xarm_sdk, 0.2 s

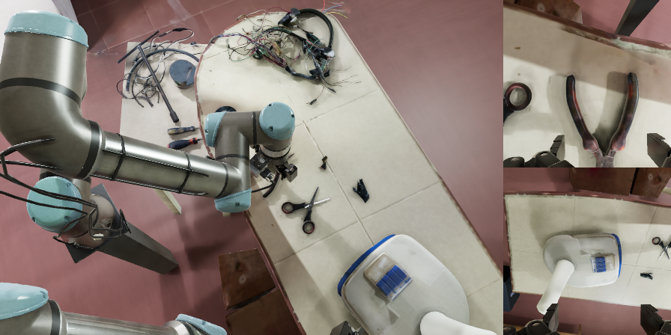R 372 -333 434, 49 -2 -87, 0 100 -2, 87. L 506 117 40, 1 0 -100, -22 98 -1, 87. Camera 250 -163 1149, 18 27 -95, 83 -55 0
right.set_servo_cartesian([371.5, -333.1, 433.6, -178.5, 29.6, -179.4])
right.set_gripper_position(848)
left.set_servo_cartesian([505.6, 117.1, 40.2, -179.7, 0.3, -167.4])
left.set_gripper_position(844)

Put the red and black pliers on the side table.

right.set_gripper_position(849)
left.set_servo_cartesian([504.7, 117.9, 19.8, -179.8, 0.2, -167.2])
left.set_gripper_position(848)
